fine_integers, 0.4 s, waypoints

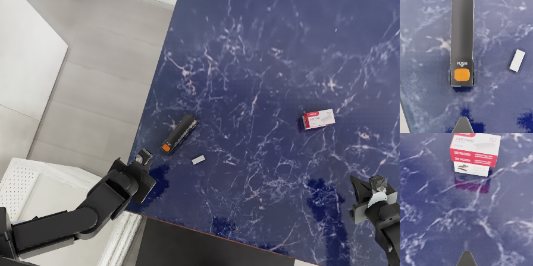R 328 -229 128, 62 44 -65, 58 -82 -1, 0. L 250 259 133, 58 -29 -76, -43 -90 1, 0. Camera 227 126 1111, 13 3 -99, 24 -97 0
32842,-22940,12796,-25174,-7967,-11575,0,25001,25918,13296,27373,-6223,10067,0

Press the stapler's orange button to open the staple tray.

32844,-22945,12772,-25188,-7964,-11562,0,26214,25969,10585,27414,-6208,10038,0
